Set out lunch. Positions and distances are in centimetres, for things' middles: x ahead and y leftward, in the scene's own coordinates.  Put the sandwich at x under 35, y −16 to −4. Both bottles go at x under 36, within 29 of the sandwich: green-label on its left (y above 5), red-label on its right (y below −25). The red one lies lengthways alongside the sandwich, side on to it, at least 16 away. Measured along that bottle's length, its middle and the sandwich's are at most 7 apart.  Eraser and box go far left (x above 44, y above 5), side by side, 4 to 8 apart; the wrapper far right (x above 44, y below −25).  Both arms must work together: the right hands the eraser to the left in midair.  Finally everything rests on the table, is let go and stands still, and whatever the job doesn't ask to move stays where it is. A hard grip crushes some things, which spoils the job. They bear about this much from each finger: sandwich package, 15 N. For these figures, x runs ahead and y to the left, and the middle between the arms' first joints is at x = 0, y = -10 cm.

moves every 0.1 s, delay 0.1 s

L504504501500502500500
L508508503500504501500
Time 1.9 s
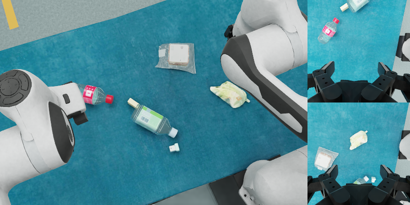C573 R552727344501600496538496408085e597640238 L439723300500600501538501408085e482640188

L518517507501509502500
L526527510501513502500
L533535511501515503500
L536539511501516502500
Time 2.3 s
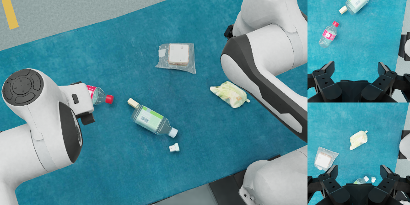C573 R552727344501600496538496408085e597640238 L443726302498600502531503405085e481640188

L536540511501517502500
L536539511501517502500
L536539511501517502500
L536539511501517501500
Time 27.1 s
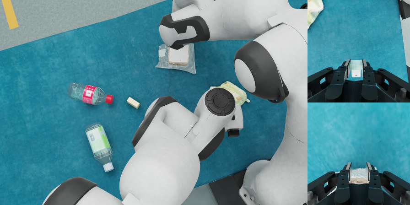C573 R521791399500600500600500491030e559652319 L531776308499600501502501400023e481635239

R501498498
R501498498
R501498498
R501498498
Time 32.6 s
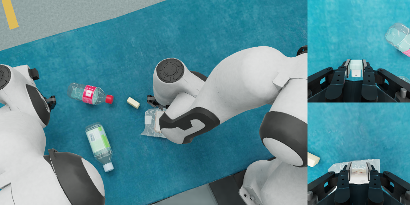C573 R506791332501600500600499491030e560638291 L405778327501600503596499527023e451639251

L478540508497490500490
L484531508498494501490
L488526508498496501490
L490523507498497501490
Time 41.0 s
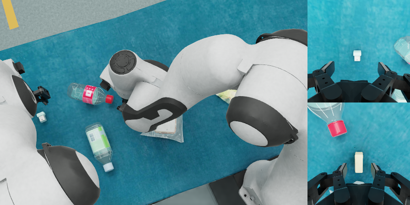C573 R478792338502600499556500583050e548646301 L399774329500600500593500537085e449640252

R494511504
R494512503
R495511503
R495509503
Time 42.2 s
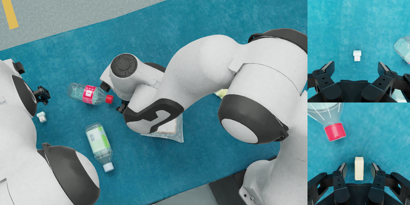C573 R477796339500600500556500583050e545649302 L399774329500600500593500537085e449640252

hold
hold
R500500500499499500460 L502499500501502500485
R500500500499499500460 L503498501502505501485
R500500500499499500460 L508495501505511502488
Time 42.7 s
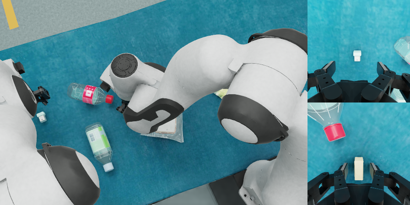C573 R477796339500600500556500583040e545649302 L399774329500600500593500537077e450640252

R500500500499499500464 L513492501508517502500
R500500500499499500474 L517488500510521502500
R500500500499499500483 L520485499512523501500
R500494500499499500484 L521483498513524501500
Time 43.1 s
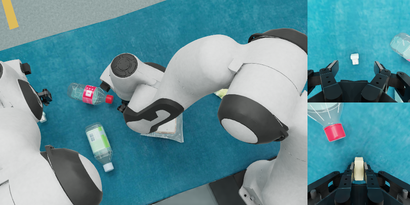C573 R477796339500600500556500583016e545649302 L401774331498600507598501522070e451639250

R500488499499499500484 L520482497513525501500
R501474499 L519483496512524500500
R502460498 L518483496512523500500
R505459498 L514486497509518500500
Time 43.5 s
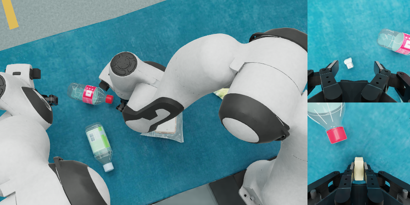C573 R475794339499600500555500583016e546648302 L407771332501598520600499498070e454637246

R506451497 L513487497509517499500
R508448496 L513487498509517499500
R509450495 L512488499509516499500
R505454494496504501490 L514487499509519498500
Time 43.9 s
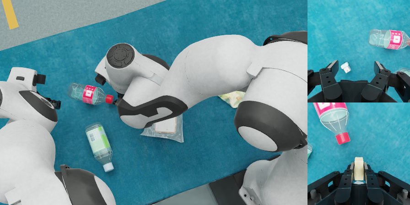C573 R474783340499600500555501583016e551643298 L410769332506596527598500481070e456635243

R501459494492507503490 L517486500510521497500
R494467494488511507490 L520484500511524495500
R488473495485513509490 L522483501512525494500
R484479496484515511490 L523482502513526493500
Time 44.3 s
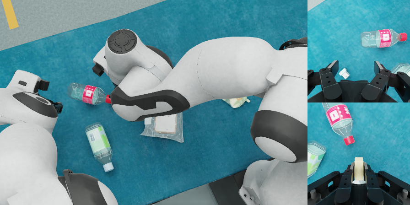C573 R472772340493599493561510578016e556640294 L414767332514593533592500462070e458635241

R481482496483515512490 L522481503513526492500
R478485495483515514490 L521480504513526491500
R475487495484515514490 L519479506513525491500
R473490495484515515490 L518479508513525490500
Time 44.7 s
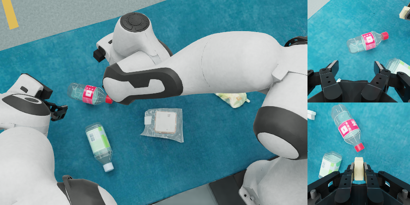C573 R466767340476595481571531564016e558640295 L421764331529589536580499440070e458634239

R471491496485515516490 L518479509512525489500
R470492497486515517490 L518479509512525489500
R470493499488515518490 L517481510511525488500
R470494501490515518490 L516483510510525488500
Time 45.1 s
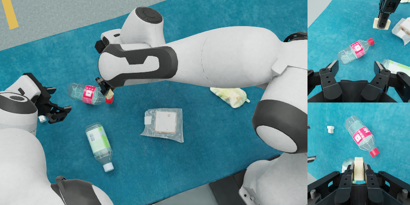C573 R458764339457586472573551546016e558641297 L427760332545582535563498422070e457634239

R471494501491515518490 L515485509509526488500
R479497501494511512490 L508489508507519491500
R486498501496507508490 L508489508506514493500
R490498501498505505490 L509489507505510494500
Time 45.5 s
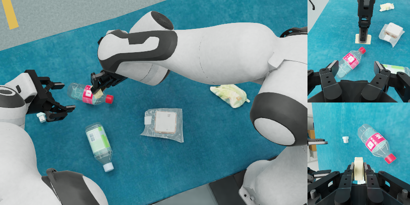C573 R451762339440575472568566530016e557642300 L432757333559575529546499411070e454635242

R491498501499504505490 L511487506504509495500
R493498500500503504490 L510487506503508496500
R494499500500502503490 L509488506503507497500
R496499500 L510488506503506497500
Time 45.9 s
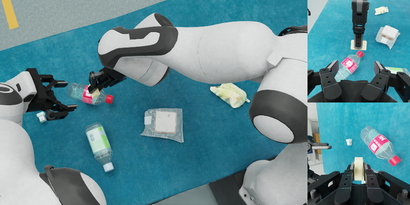C573 R449762339436572473567570527016e557643301 L434755333563573527541498409070e454636243

R497499500 L511488506503505497500
R497500500 L511487506503504498500
R497500499 L511487506503503498500
R498500499 L509487505503503498500
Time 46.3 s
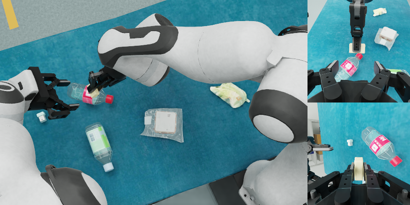C573 R448762340435571473566570526016e557643301 L436755334564572526539498408070e454636243

L507487505503503498500
L506487504503502498500
L505487504503502498500
L505487504503502498500
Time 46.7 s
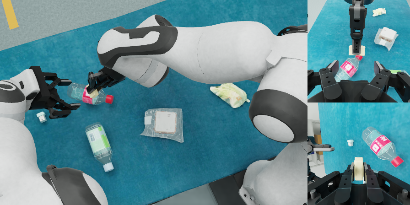C573 R448762339435571474566571526016e557643301 L436755334564572526539498408070e454636243

L506488504503502498500
L505489504502502498500
L503492503
L501496502
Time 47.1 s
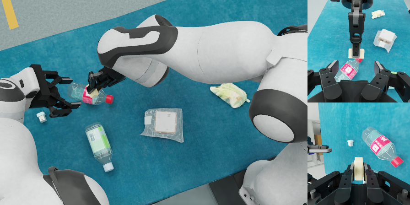C573 R448762339435571474566571526016e557643301 L438752334565571525537499407070e455635242

hold
hold
hold
hold
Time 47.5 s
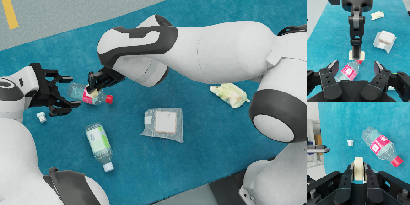C573 R448762339435571474566571526016e557643301 L438751335566571526537500407070e455635242

hold
hold
L500502500
L500502500
L500502500
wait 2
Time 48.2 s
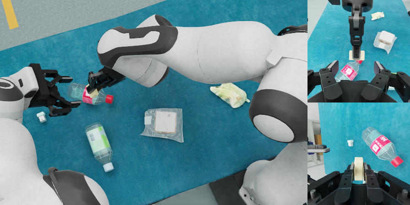C573 R448762339435571474566571526016e557643301 L438751335566571526537499407070e455635242

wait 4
L502503502
L505505503
L512512506
L516517507
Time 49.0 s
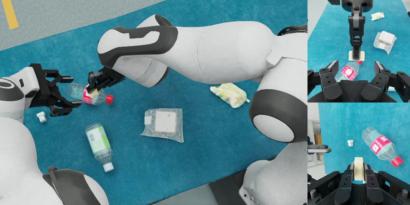C573 R448762339435571474566571526016e557643301 L439752335567570526537499407070e454636243

L516519507
L515520506
L513518504
L511515503
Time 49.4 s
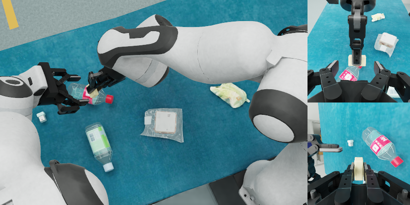C573 R448762339435571474566571526016e557643301 L443756337568569525536499407070e454636245

L509513502500499503500
L507511501500499503500
L507510501500499503500
L507510501
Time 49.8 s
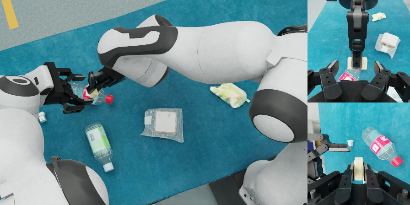C573 R448762339435571474566571526016e557643301 L446759339568569526536499407070e453637247

L507511501
L505509500
L504508499
L502506498
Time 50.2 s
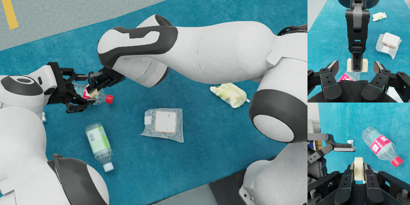C573 R448762339435571474566571526016e557643301 L448760339568569526536499407070e453637248

L501505498
L501505498
L501504498
L502503498
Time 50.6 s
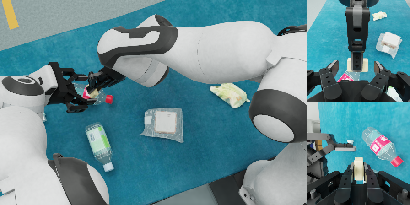C573 R448762339435571474566571526016e557643301 L448761339567570526537499407070e453637248

L501501498
hold
L499498498
L499497498
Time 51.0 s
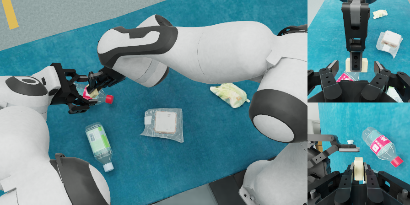C573 R448762339435571474566571526016e557643301 L448762339566571526537499407070e454637248

L499497499
L500498499
hold
hold
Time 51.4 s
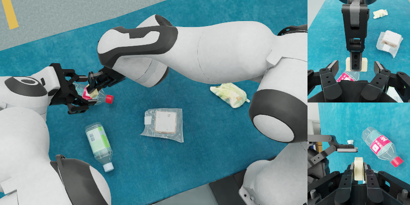C573 R448762339435571474566571526016e557643301 L448761339566571526537500407070e454637247

hold
hold
hold
L500500500500500500460
L500500500500500500460
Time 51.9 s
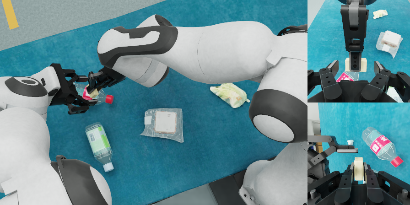C573 R448762339435571474566571526016e557643301 L448761339566571526537500407068e454637247

L500500500500500500460
L500500500500500500460
L500500500500500500460
L500500500500500500460
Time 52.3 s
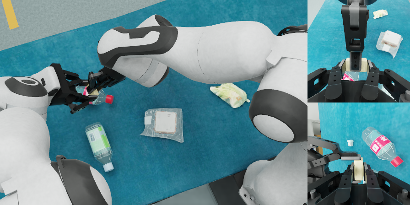C573 R448762339435571474566571526016e557643301 L448761339565571526537500407040e454637247

L500500500500500500460
L500500500500500500460
hold
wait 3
R500500500500500500517
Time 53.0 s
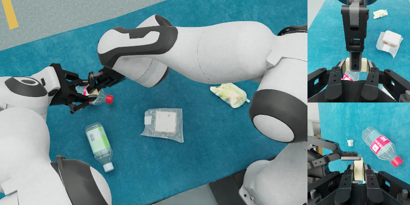C573 R448762339435571474566570526016e557643301 L448761339565571526537500407040e454637247

R500500500500500500517
R500500500500500500517
R500500500500500500508
hold
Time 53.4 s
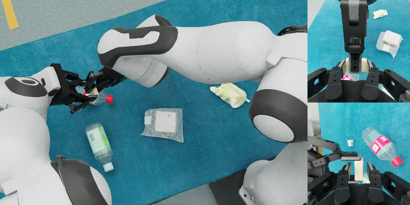C573 R448762339435571474566570526033e557643301 L448761339565571526537500407040e454637247

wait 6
R503496502
R507492503
R516482507
R525473510
R537470510499499499540
R546472507499499498540
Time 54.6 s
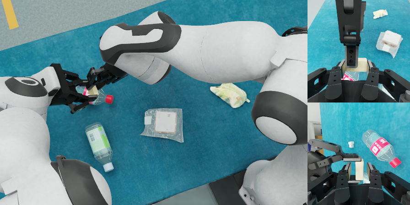C573 R450758342434570475565571526035e558641299 L448761339565571526537500407040e454637247

R554483503500497495540 L495501499499500502490
R557492498501495493539 L491503499498500505490
R558501494502494491529 L479507496495500512490
R557505493502494490520 L470510493492501518490
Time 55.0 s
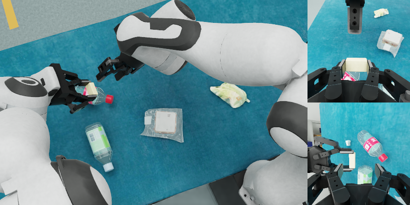C573 R462754346436573475566569530069e564638293 L446762339564572526538501407040e454637247

R557507492502494489511 L463512492489500522490
R557507493502493489500 L461511492488500524490
R557507493502493489500 L459512492488500525490
R557506494503494489500 L459513493488499525490
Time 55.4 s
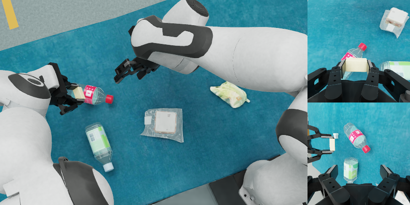C573 R476757345445579474570561537085e568636289 L435766337546587519536501407040e455637247

R556506494503494489500 L459515493488499526490
R556506494503494490500 L460518493488499526490
R556506493503494490500 L463524493488499526490
R557507494504493490500 L465529494489498525490
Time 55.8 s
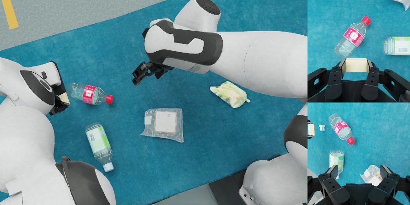C573 R490761346454585475573552543085e570634285 L423769334521597509536501407040e455637247

R557507494504493490500 L475539497491498519490
R557507494504492490500 L484547500494498513490
R557507494505492491500 L491553501496499507490
R556507495505492491500 L494556502498499504490
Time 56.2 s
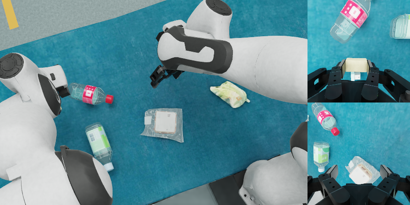C573 R504764346463590477575543550085e573633281 L416778333503600501536500407040e453639253

R556507495505492491500 L495551502
R556507496506492491500 L496545503
R556508497507493491500 L496535504
R557508498507493491500 L496528505
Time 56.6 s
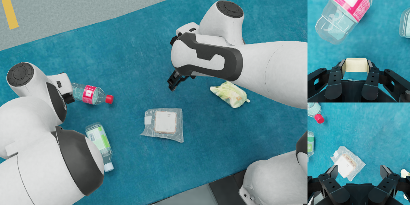C573 R518767345472594478575535556085e575633277 L416791332502600501537500407040e449644261

R557509498508493491500 L496518507
R556509499508493491500 L496512508
R556509499509493491500 L496507508
R556509499509492492500 L496506508
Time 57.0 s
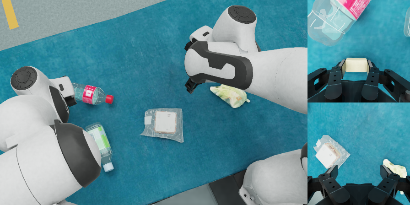C573 R532770345481597483574526563085e577632273 L416796331501600500537500407040e448646264

R556510499509492492500 L496506507
R556510499509492492500 L496506507
R554513499509493492500 L497506506
R552516498509493492500 L498505504
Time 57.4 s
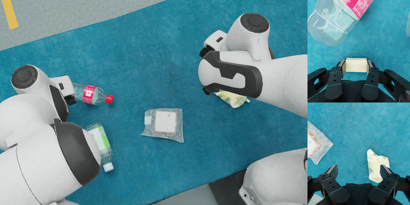C573 R546774346489599489571516569085e578632271 L415796332501600500537500407040e448647265

R547522498508493492500 L498504502
R541525498507493492500
R531523498505494494500
R521524498503495496500
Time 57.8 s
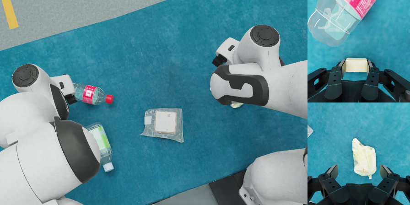C573 R559779346496600497567505574085e578632271 L415797333500600500537500407040e447647266

R513524499502496497500
R510524499501497498500
R508522499501498498500
R507520499
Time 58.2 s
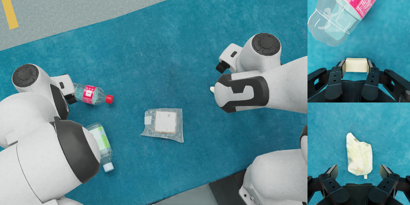C573 R562785345499600500565501576085e578632277 L415797333500600500537500407040e447647266

R505516499
R503515499
R502514499
R501514499
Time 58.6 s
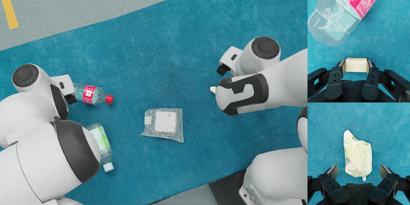C573 R564788345499600500564500577085e578633283 L415797333500600500537500407040e447647266

R501513499
R500510499
R500508500
R500505500
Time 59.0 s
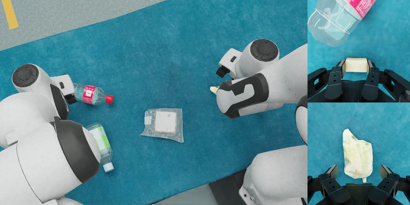C573 R564791345500600500564500577085e578634287 L415797333500600500537500407040e447647266

R500504501
R500504501
R500504501
R500503501
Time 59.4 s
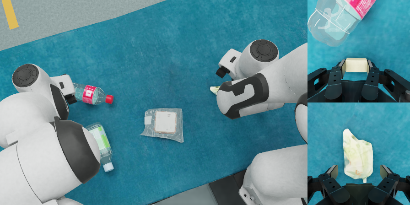C573 R564791345500600500564500577085e578634288 L415797333500600500537500407040e447647266

R500503501
hold
hold
hold
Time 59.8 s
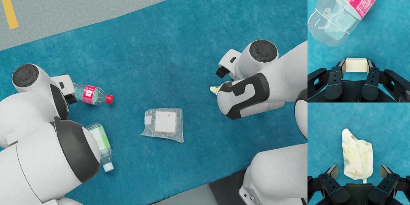C573 R564792345500600500565500576085e578634289 L415797333500600500537500407040e447647266

hold
hold
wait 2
R500504499 L499501500500500500518
R500509498 L499501500500500500518
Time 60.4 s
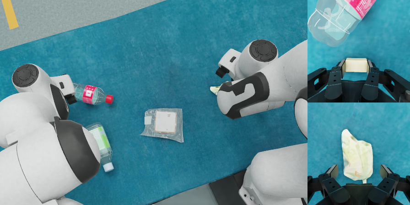C573 R564792345500600500565500576085e578634290 L415797333500600500537500407040e447648266

R500516498 L499501500500500500518
R501522497 L500501500500500500512
R502523498 L502493500
R501521499 L502485499
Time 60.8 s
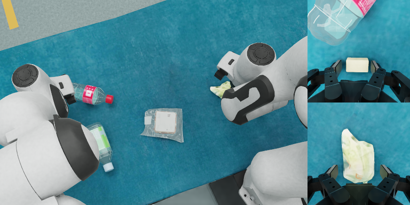C573 R564796345500600501564499577085e579636295 L414798333500600500537500407058e447648267

R499515500 L502470499
R498509501 L503456498
R498504502 L504457495
R499501502 L505450491499500499527
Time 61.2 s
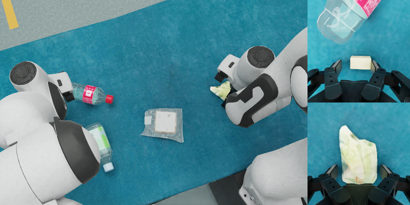C573 R564800344500600500565500576085e580638302 L413794335499600501537501407058e448647265

R499500502 L505447487498500499527
L506451484498500499524
L503455473498500499515
L500460463498500499506
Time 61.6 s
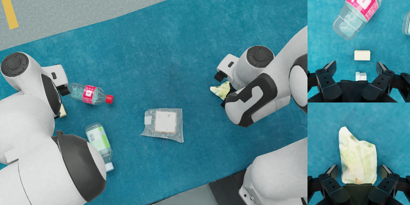C573 R564800345500600500565500576085e579638302 L412781336499600501537501407082e451642257

L498466452
L497469445
L496472442
L497473441499502498500
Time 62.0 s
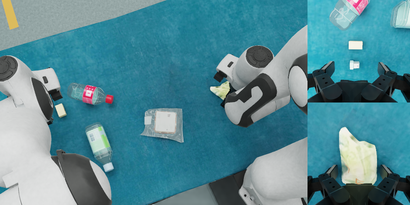C573 R564800345500600500565500576085e579638302 L409773327499600500539501408085e454637248

L498474441500503498500
L498475442500503498500
L499476442500503499500
L500476443499503499500
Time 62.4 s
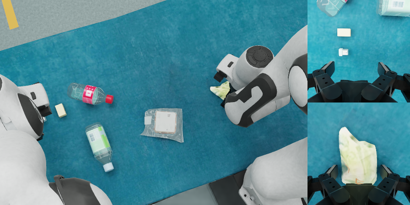C573 R564800345500600500565500576085e579638302 L404768314499600500539501408085e457634238

L501476444499503499500
L501477444500503498500
L500477445500503498500
L500478444500503498500
